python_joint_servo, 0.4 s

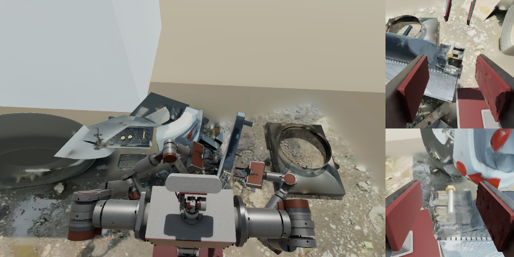R joints 97 -88 -54 -99 69 115 -81, 345 -267 152, 25 89 -39, 96 -28 -2, 45. L joints -113 -99 150 -110 -35 78 16, 366 -99 224, -1 -78 -63, -100 2 0, 40. Camera -141 11 1361, 55 0 -84, 5 -100 3
right.servo_j([1.696, -1.532, -0.942, -1.735, 1.201, 2.006, -1.409])
right.gripper.move(0.045)
left.servo_j([-1.975, -1.724, 2.625, -1.920, -0.616, 1.369, 0.271])
left.gripper.move(0.040)

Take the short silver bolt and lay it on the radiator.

right.servo_j([1.707, -1.520, -0.929, -1.757, 1.218, 2.031, -1.379])
